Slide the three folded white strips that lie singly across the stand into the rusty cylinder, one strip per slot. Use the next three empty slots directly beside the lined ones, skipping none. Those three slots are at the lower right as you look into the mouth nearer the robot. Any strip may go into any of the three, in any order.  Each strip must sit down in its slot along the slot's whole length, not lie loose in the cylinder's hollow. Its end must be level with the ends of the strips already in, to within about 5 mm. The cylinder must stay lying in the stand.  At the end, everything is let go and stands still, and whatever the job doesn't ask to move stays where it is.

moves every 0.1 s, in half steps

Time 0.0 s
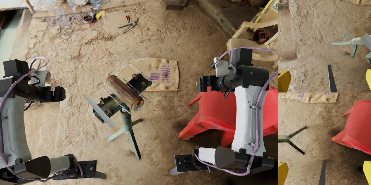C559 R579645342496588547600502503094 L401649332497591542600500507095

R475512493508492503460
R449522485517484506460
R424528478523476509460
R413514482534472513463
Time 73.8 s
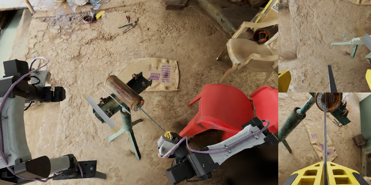C559 R529674298459539583546430555003 L401649332497591542600500507095

R510484513511502494498
R512486513511502494498
R510488511509502495498
R509490507507500495498
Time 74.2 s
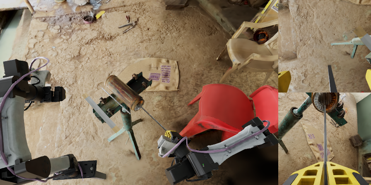C559 R529673299460536584545428552003 L401649332497591542600500507095

R507494505
R504496501
hold
hold
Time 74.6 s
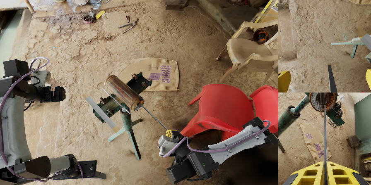C559 R530672300461535585543425550003 L401649332497591542600500507095

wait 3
R498502498
R498504500
R498506500
R498510498
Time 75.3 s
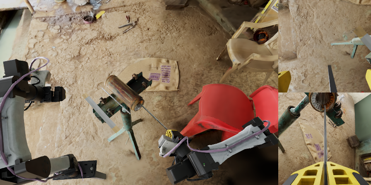C559 R530672300461535585544426551003 L401649332497591542600500507095

R498512498
R500512500
R498512502
R496512503
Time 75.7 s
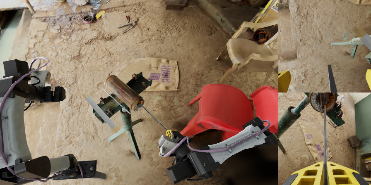C559 R530673300460535585544426551003 L401649332497591542600500507095

R496512503
R498512500
R498510500
R498512500
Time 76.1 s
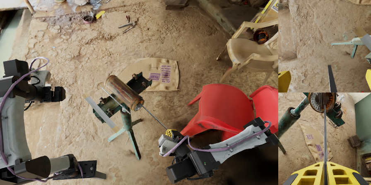C559 R530673300460535585545427551003 L401649332497591542600500507095

R500512500
R500510500
R500506498
hold
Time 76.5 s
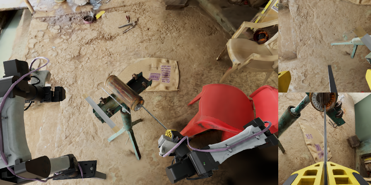C559 R530674300461535585544426551003 L401649332497591542600500507095

hold
R500506500
R502508502
R505512503
R507512505
